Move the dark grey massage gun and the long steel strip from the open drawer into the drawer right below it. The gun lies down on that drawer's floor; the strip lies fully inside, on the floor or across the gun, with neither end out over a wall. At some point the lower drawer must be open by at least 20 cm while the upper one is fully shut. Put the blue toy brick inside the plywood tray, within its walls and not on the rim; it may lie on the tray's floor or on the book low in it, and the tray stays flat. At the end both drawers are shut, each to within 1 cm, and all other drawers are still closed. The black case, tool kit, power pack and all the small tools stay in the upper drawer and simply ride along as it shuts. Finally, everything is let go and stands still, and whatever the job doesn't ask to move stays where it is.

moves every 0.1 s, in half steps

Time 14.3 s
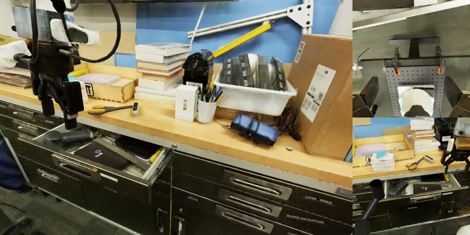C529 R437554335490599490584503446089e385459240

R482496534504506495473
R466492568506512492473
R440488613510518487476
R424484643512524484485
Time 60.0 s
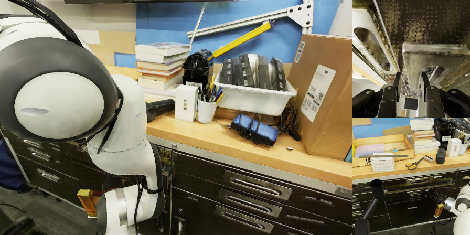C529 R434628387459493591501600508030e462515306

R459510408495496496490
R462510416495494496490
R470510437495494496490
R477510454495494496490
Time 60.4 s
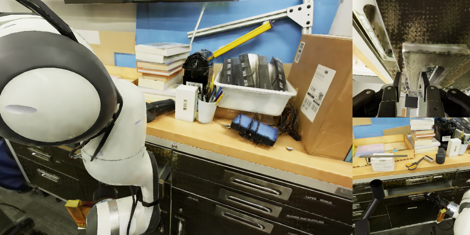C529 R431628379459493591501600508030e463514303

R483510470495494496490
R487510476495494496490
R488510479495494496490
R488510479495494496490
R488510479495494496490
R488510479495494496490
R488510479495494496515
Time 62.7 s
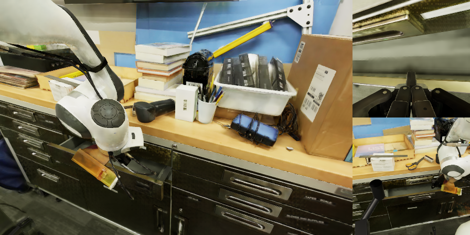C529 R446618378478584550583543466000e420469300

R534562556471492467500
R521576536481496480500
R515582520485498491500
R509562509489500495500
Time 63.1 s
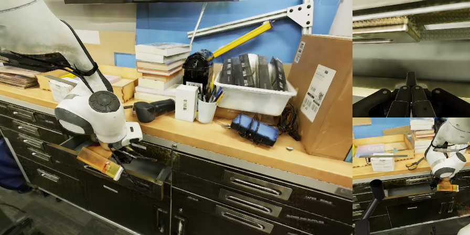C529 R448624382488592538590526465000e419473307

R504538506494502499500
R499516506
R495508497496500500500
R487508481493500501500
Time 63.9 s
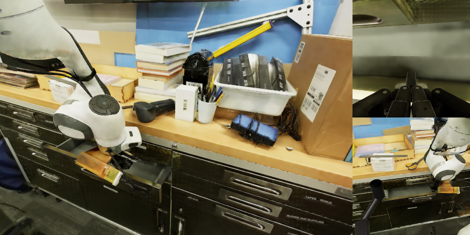C529 R447629375488594532591523465000e419474308

R443508378475496506500
R441506373477496507500
R438504374476496509500
R440502379478496509500
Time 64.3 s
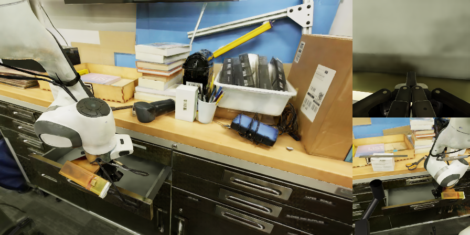C529 R442630359486597521591521465000e416470304

R441498386478496509500
R447496406483498508500
R452492424486498507500
R462492453490500506500
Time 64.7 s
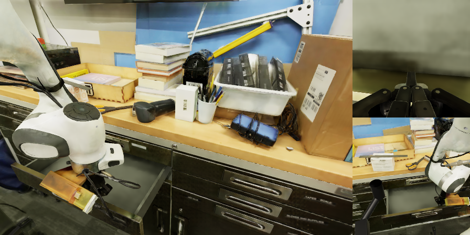C529 R437631345484598512591519464000e414467301

R474490476496500505500
R480490495
R484490506
R485490508
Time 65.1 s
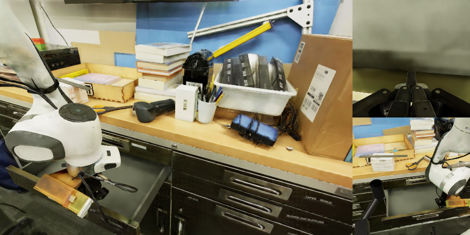C529 R435631343484598510591519464000e413467300

R485490508
R485490508
R485490508
R485490508
R488492507
R493494506
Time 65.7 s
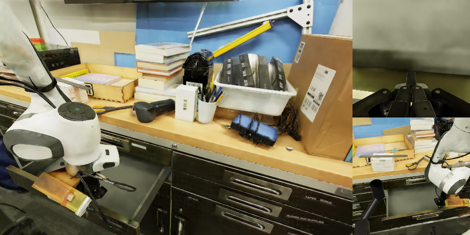C529 R434630343483598510591520464000e413466299

R498496504
hold
hold
hold
hold
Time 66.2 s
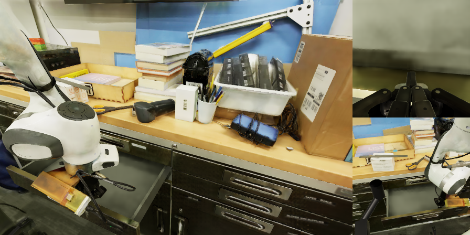C529 R433630343482598511591520464000e412466298

R508480526500500500540
R512460550500500500540
R500416575502500501540
R485380592504502502540
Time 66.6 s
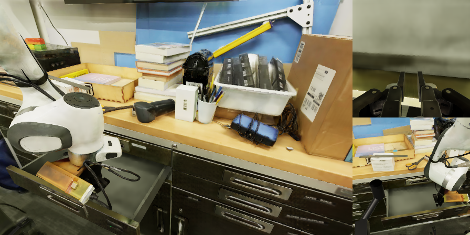C529 R434624349482598508591520465024e411463294

R474354598504502500532
R466342597504502500523
R462340595505490498515
R463344593504476495506
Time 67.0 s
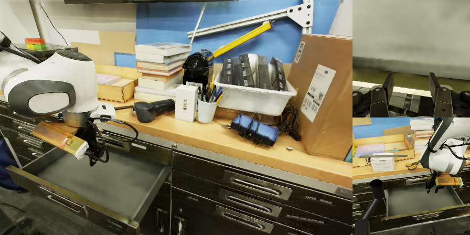C529 R428602362482598509593520468052e405458279

R460354594503454493500
R456364599502436490500
R452382597503422488500
R452394597504412486500
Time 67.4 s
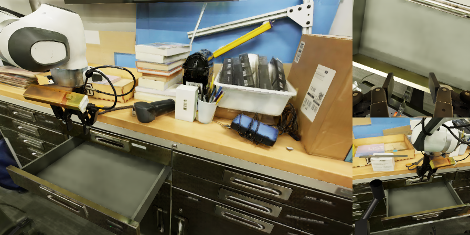C529 R421581373485599505599515498052e402456271

R454404593502406486500
R454408593502404486500
R455408596502402486500
R453410600501400487500
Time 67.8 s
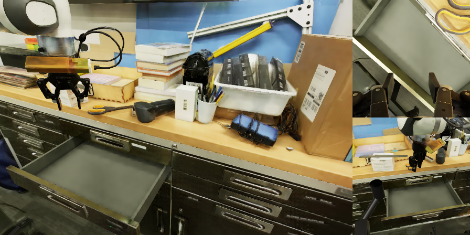C529 R414567382492600502592507537052e401456271

R452416612500402487500
R450422625500404487500
R456452645500422491500
R463480659498438495500
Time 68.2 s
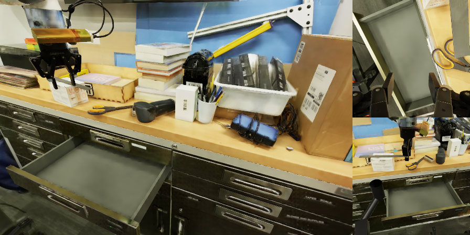C529 R406551396500600502565499576052e400457278

R473512660496460498500
R481534657496474500500
R485540635495482502500
R486536615496486503500
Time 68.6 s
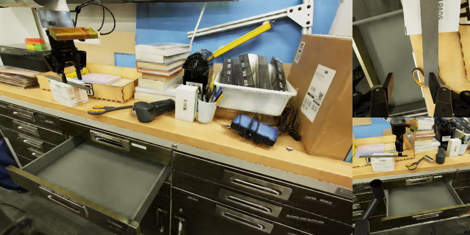C529 R405553412502600501557499582052e400462293

R487526584498488504500
R488516558498490504500
R488510541498490504500
R487506532498490504500
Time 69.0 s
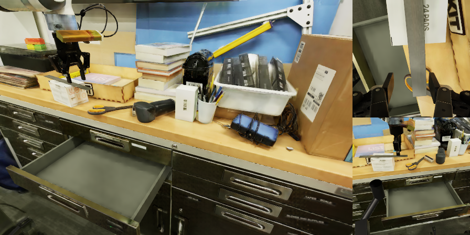C529 R405554418502600500557499582052e400465299

R488508530500490504500
R488510530500490504500
R486514529500490504500
R487514527500490504500
R487514527500490504500
R487514527500490504500
R487514527500490504500
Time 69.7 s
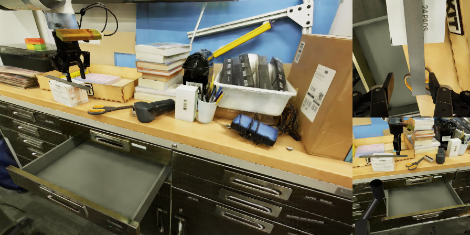C529 R405553418502600500556499583052e400465300

R487514527500490504500
R488514525500492504500
R492512521
R496506514
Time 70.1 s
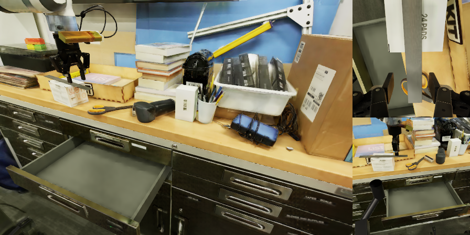C529 R403555421501600500553500585052e400466302

R498502508
hold
R499494497
R498494495
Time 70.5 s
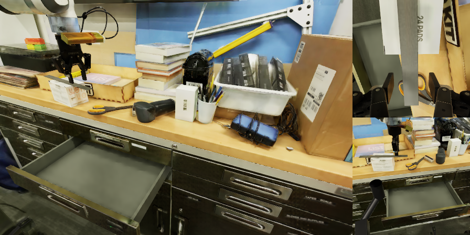C529 R404556422501600500553500585052e400467304

R496494494
R496496494
R496496494
R499496493
R499496493
R499496493
R497512492
R497530492500504500500
R497540492
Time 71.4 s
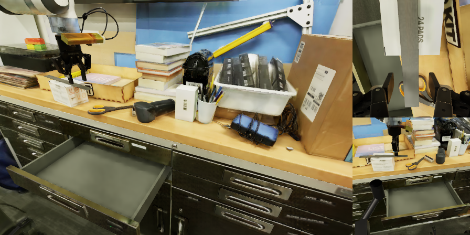C529 R403557422500600499553501585052e400467304

R499546493
R500536496
R500522496
R500512496504504500460
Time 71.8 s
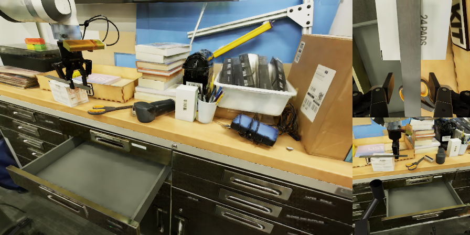C529 R403562422500600498553501585050e400468306

R500506496504504500460
R499502493503504499460
R499502493503504499461
R499500493503504499470
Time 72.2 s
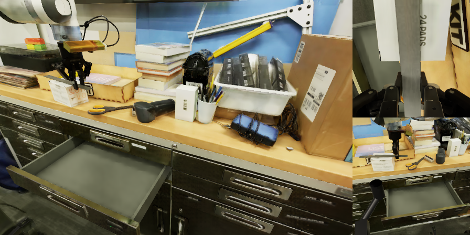C529 R403562422500600499553501585026e400468305

R499500493503504499474
R501474489503502499474
R501446485503502499474
R510444436503496499490
R522450387500490500490
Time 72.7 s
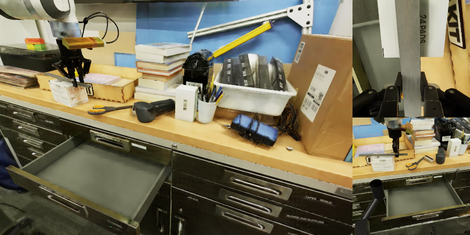C529 R404559420500600500552500585026e400466302

R531468340500484500490
R536482307500480500490
R536502298502480501490
R536516298504480500490
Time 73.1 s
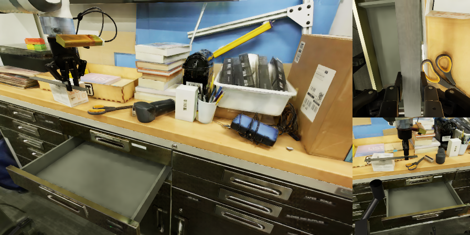C529 R410557398500600497544503590026e400459285

R541558325506482501490
R545592353508486502490
R548628394508492502490
R549650428506494501490
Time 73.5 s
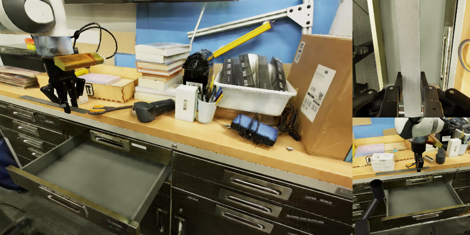C529 R417571379500600498538502592026e400456273

R548660450
R549662466
R547664476
R546664482
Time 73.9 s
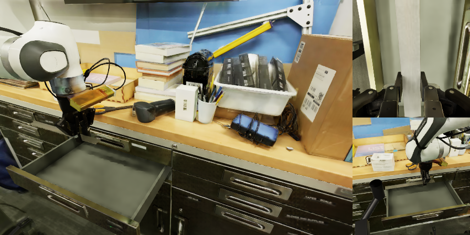C529 R424595373500600499537501593026e403458282

R534662489
R523660493
R512656499
R506650501
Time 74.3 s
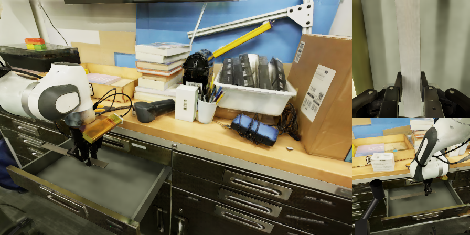C529 R427619371500600499537501593026e408466299

R505630504
R506612511
R506586516
R506568516
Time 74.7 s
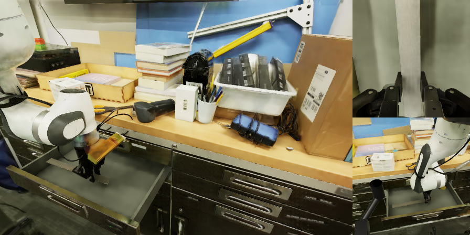C529 R427636370500600498537501593026e411475313

R504548515
R505534513
R503518512
R504508511
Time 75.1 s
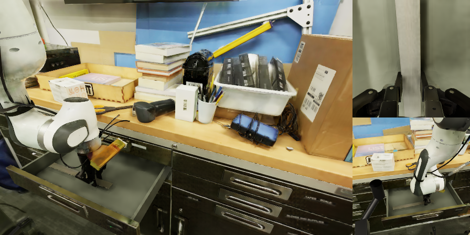C529 R427642371500600498537501593026e412479318

R503500508504500500526
R503496508504500500526
R502496505503500499526
R500496504502500501519
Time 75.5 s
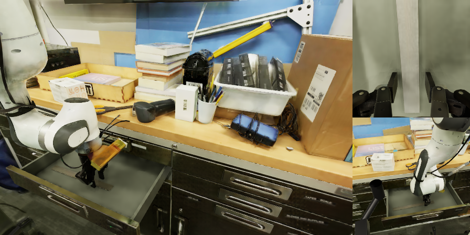C529 R427643372500600499537501593046e413480318

R501496503502500501510
hold
hold
hold
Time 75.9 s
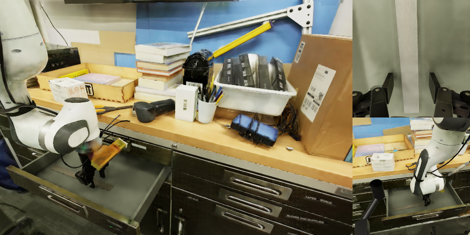C529 R427643372500600499538501593052e413480318

hold
hold
hold
hold
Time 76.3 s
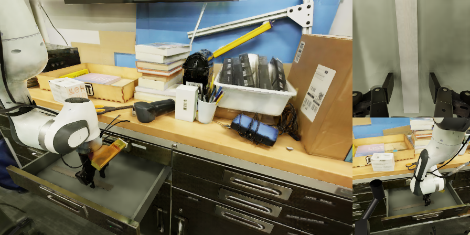C529 R427643372500600499537501593052e413480318

R500460500
R500424500
R502376496500502500500
R501340487498506499500
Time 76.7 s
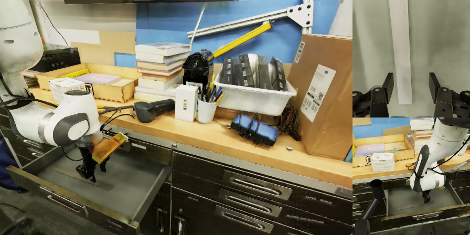C529 R428635375500600501537499593052e412475312

R510318474498524499528
R518308462498542499528
R533310449496564500525
R540316444496580500516
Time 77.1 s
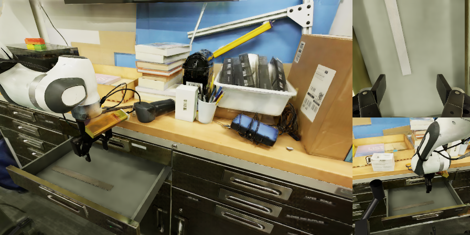C529 R432608375500600501555499583076e408463293

R545320442496592500508
R549324443496598498500
R554332450496600498500
R560336457496600498500
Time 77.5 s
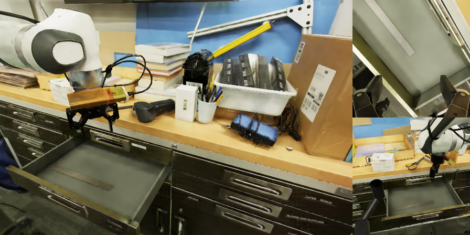C529 R440582370498600502587501548080e404457274

R570354482495600497500
R581374503495600497500
R595408538493600497500
R606438566490602498500
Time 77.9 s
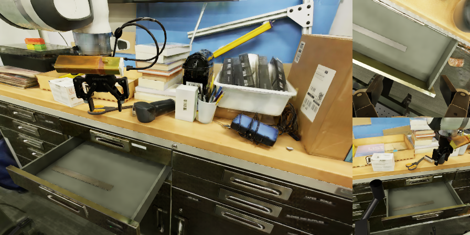C529 R451562372499600504600501501080e403456268

R619472596489600499500
R627498620488598501500
R630516632488594501500
R628522637488592503500
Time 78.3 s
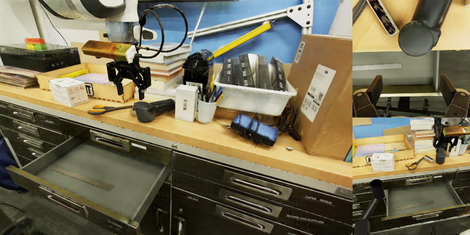C529 R468557387501600504590501456080e410459283

R608538622489576504500
R592548605490562502500
R563554572491540500500
R542554546491526500500
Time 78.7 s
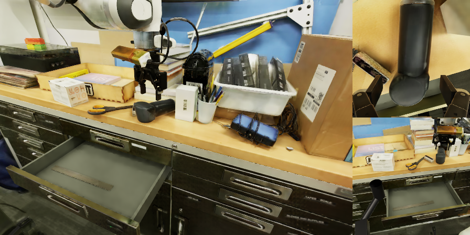C529 R480564401500600503575502434080e418468299

R524536524491516500500
R515518511494512499500
R510504502494510499500
R505498498496508500500
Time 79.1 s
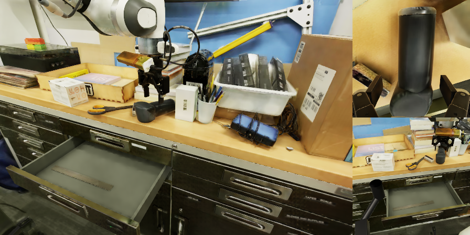C529 R481568404500600502573501432080e420471304

R504500495494508499500
R505502494494508499500
R503504493493508501500
R503504493493508501500
R503504493493508501500
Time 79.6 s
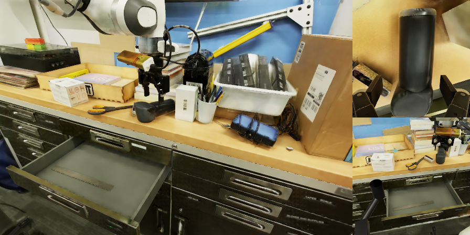C529 R482567404500600502573502432080e420471304

R505504494494508499500
R505504494494508499500
R504504495494506499500
R504504495494506499500
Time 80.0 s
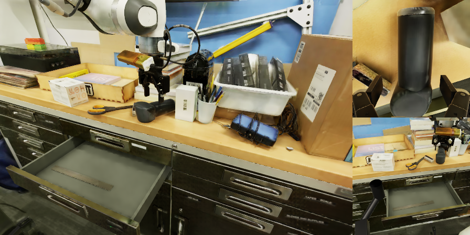C529 R482567404499600502573502431080e420471304

R504504497496506500500
R504504497496506498500
R504504497496506498500
R504504497496506498500
R504504497496506498500
R504504497496506498500
R504504497496504498500
